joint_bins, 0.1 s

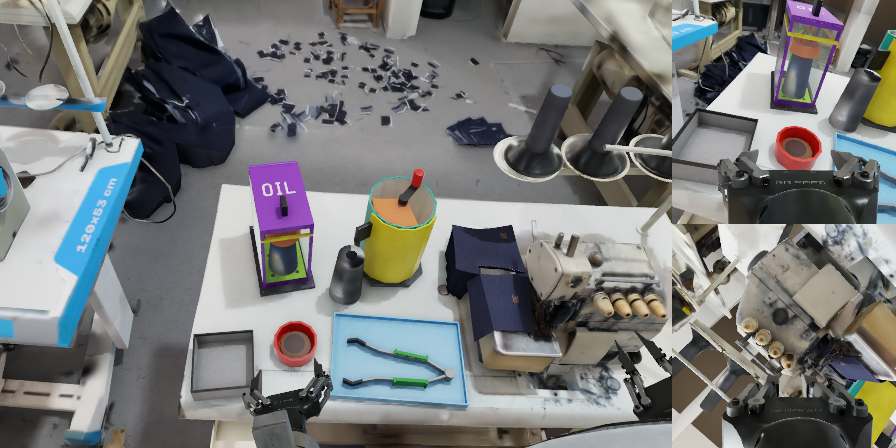R joints -132 75 38 135 152 4 -6, 303 -296 215, 95 -5 -32, -18 73 -66, 27. L joints 112 -66 -15 -122 -33 6 -29, 341 195 79, 85 -1 -52, 11 -97 20, 87. Camera 10 200 854, 62 -10 -78, -6 -99 8

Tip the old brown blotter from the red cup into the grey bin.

128 127 128 128 128 128 128 67 110 128 136 136 139 146 122 219
